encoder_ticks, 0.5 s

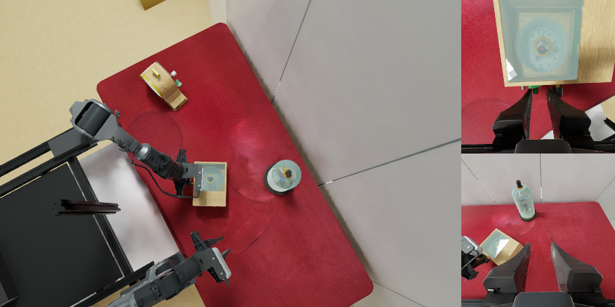R joints 2 35 -32 1 41 -2, 213 -303 258, 75 4 -66, 3 -100 -3, 36. L joints -59 113 -66 9 36 -38, 207 -31 66, 17 -14 -97, -50 -86 3, 26. Camera 283 -223 1397, 8 14 -99, 88 -48 0
2069,2451,1688,2058,2518,2027,36,1372,3330,1294,2146,2453,1617,26

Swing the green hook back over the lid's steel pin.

2069,2451,1688,2058,2518,2027,37,1383,3345,1306,2143,2430,1622,25
